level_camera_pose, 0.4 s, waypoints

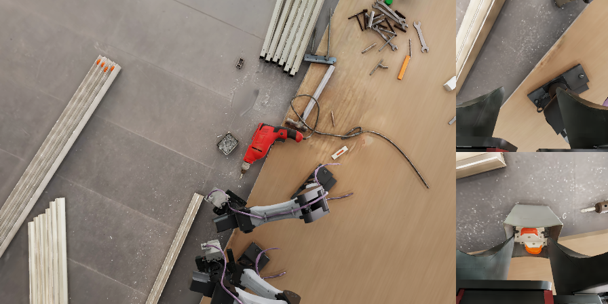R 9 1369 -168, -33 91 26, 61 -1 80, 56. L -44 1270 -370, -8 91 40, 98 -1 22, 87. Camera 1449, 0 100 4, 100 0 0
R502842208467591526561499580056 L489817158492591540598499522087

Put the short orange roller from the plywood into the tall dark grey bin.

R503826207454586521560512579056 L489818158492591540598499522087
